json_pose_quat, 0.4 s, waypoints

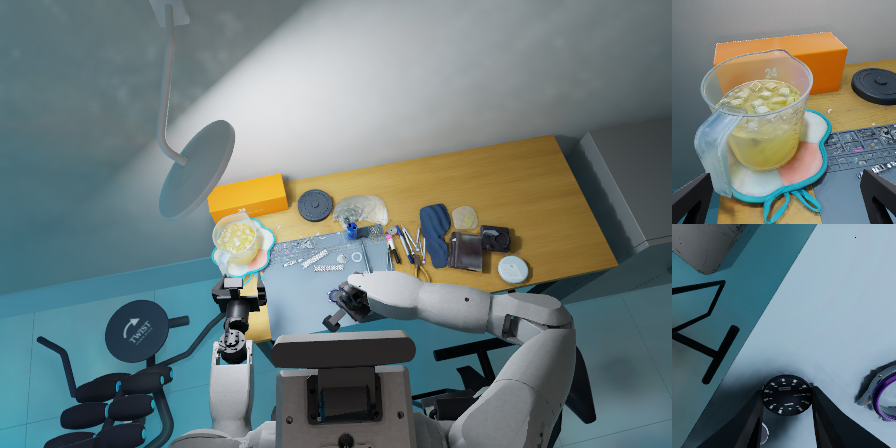R 383 -63 14, -2 -1 -100, 75 66 -2, 31. L 459 239 138, 95 -2 -32, -3 -100 -2, 89. Camera 45 14 1327, 43 -3 -90, -6 -100 0
{"right": {"position": [0.383, -0.063, 0.014], "rotation": [0.006, -0.413, -0.911, 0.008], "gripper": 0.031}, "left": {"position": [0.459, 0.239, 0.138], "rotation": [0.000, -0.813, 0.017, -0.582], "gripper": 0.089}}

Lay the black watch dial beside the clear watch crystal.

{"right": {"position": [0.383, -0.063, 0.013], "rotation": [0.006, -0.412, -0.911, 0.008], "gripper": 0.044}}
